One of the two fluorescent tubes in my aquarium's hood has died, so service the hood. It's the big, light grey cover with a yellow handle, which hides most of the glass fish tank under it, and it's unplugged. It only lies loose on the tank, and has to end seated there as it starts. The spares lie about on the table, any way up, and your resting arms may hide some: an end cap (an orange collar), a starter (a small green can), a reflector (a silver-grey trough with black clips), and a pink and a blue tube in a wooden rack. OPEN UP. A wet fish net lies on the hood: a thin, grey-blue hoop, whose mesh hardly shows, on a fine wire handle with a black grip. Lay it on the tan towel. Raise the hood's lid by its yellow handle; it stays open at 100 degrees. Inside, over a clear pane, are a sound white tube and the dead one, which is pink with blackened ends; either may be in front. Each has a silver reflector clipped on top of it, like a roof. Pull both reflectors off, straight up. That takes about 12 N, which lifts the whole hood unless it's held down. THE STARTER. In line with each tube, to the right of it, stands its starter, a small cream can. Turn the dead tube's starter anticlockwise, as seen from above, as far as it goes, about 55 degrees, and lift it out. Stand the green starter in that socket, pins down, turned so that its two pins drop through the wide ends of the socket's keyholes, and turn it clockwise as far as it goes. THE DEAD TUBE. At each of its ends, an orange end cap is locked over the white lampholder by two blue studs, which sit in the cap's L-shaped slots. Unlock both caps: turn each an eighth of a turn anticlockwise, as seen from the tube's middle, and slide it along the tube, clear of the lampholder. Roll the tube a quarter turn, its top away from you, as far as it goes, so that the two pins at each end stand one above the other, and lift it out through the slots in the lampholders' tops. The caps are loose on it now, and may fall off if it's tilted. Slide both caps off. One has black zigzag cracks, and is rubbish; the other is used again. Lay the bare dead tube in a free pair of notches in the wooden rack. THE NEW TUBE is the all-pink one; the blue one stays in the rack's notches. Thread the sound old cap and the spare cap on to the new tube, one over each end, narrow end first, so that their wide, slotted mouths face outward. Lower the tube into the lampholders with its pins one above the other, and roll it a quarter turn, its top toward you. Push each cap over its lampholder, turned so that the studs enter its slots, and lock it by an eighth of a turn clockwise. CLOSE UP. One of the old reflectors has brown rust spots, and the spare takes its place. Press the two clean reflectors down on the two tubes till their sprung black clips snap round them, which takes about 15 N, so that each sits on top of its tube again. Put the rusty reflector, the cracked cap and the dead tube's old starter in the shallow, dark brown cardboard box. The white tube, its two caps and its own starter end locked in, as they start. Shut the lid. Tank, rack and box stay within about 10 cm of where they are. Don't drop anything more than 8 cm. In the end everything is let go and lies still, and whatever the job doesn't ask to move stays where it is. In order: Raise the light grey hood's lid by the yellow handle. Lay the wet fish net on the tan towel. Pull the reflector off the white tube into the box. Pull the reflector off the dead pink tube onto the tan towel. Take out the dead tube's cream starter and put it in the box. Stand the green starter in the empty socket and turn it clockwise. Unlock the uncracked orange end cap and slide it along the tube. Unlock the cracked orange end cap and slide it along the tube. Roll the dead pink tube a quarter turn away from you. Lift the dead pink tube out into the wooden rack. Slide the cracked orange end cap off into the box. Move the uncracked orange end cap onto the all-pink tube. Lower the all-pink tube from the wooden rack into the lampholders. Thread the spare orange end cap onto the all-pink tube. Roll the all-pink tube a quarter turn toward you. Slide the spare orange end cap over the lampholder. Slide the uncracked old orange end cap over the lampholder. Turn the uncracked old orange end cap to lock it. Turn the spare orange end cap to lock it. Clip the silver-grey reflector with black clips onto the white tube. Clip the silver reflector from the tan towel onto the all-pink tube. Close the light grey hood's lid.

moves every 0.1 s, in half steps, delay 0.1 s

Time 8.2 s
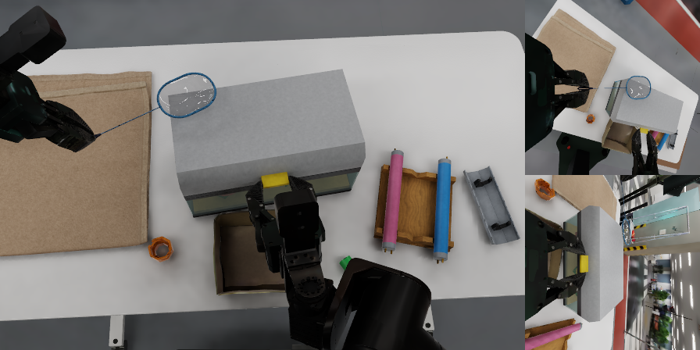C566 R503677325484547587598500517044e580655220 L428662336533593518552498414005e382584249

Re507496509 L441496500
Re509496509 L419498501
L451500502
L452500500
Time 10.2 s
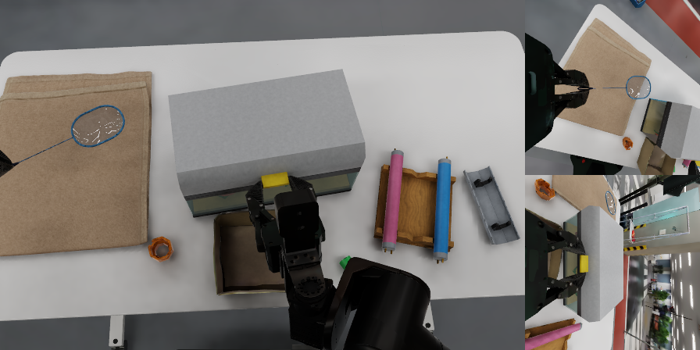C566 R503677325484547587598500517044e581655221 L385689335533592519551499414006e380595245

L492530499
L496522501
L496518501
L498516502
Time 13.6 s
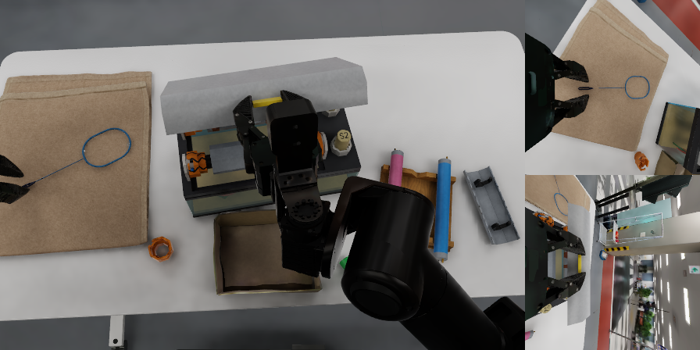C566 R499643349483532593598500517044e573650244 L383707335533592518551499414033e387606251

R492484541
R488482557e493472552
R487480569e492464563
R492490541
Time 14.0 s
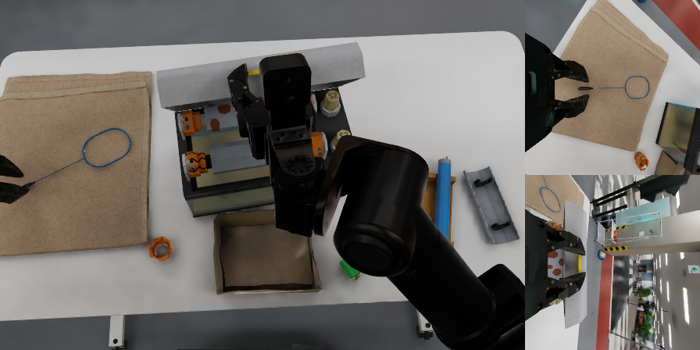C566 R497638359483532593598501517044e570646253 L383707335533592518551499414033e386605250

R492498543496500499500 L496476497500500500506
R488498559492500499500 L494450497500500500506
R487500565488498496500e484454558 L490436499502498500505
R488506563488498496500e492450557 L492432499502500500507
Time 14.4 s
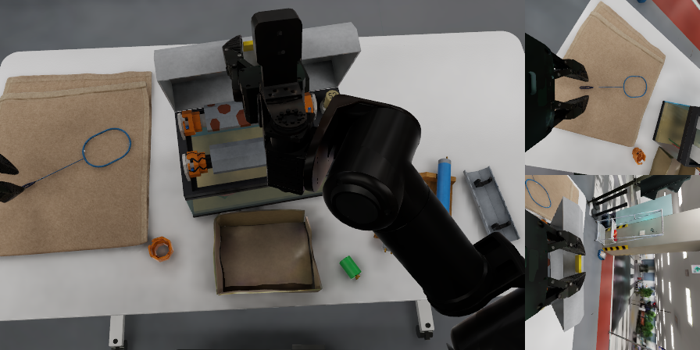C566 R495637370483536592598501517044e566640262 L382700334533593518552498414038e384602248

R490510563490500497500 L492426499500500500506
R491512549492500497500 L492438503502500500505
R493514535494500497500 L492436503502500500507
R494516531494500497500e500466528 L492430497500500500506
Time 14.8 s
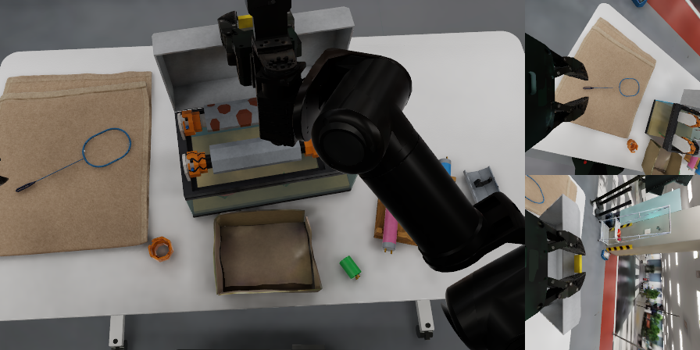C566 R493637380484541590598501517044e564632270 L381688333533593517551498414045e380596244

R495516526e509468525 L494436501502500500505
R498514514 L496468503
R499512506496498497500 L498492500
R500510502496498497518
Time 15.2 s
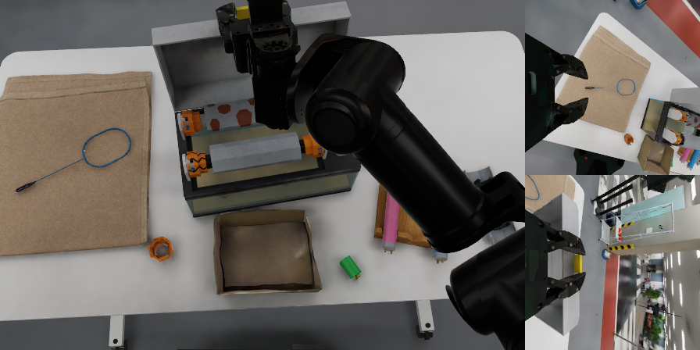C566 R492638384484542589599501517044e564628273 L381680333533593518551499414049e379593242

R500510500498498498518
R498506498498500500515
R498504498498500500507
R498504500e506494503
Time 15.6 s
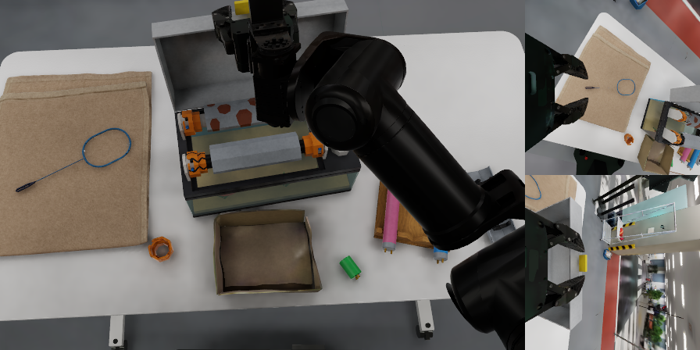C566 R492639384484543589599501517061e564627274 L381680333533593518551499414049e378593242

R498504500e508496503
hold
hold
R505492474500496500500 L528490502500504498500
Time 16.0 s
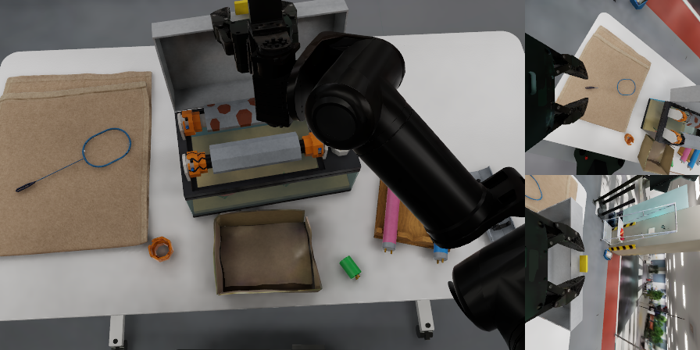C566 R492640384484544589598500518061e566627274 L380680333533593518551499414049e378593241

R513482451498492498500 L558484502502506498500
R516478442499490496500 L574480504503508496500e495502489
R514488457497484496500 L574478502503510496500e497504492
R512502469495478493500e556480501 L573482500503510496500
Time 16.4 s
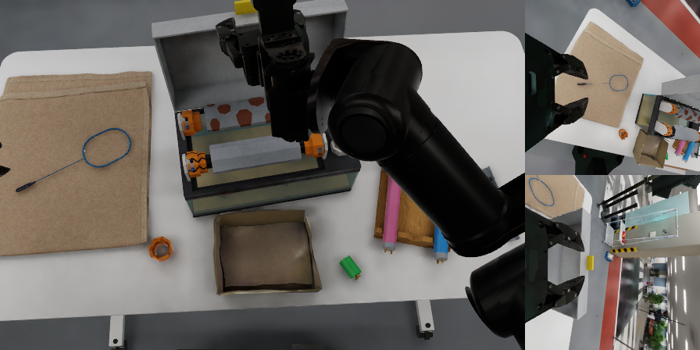C566 R494637374478546586597498525061e572627273 L393676333536592517547498412049e378593240

R519506478495478491500e558474504 L573484500501510496500
R517506482497478492500 L573482500501508496506
R513510482495476491500 L576480504503508496506
R515510482493478491500 L578478504503510496505
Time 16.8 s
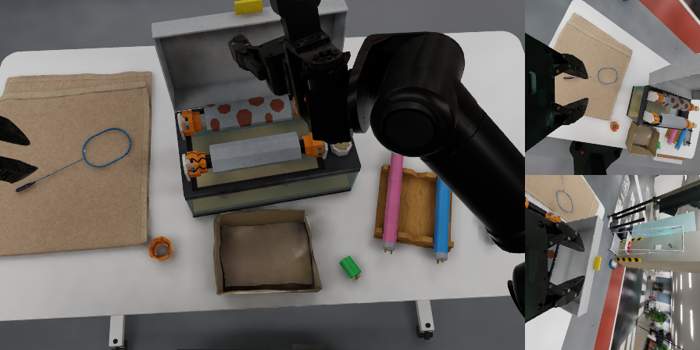C566 R498639371467550580591494541061e582623273 L407673333539591516542498409053e378592241

R516508484495478491500 L576480502503510496500
R514510484495478491500 L576480504503510496500
R518512484495478491500 L576480502503510496500
R516508484495478491500 L576478502503510496505
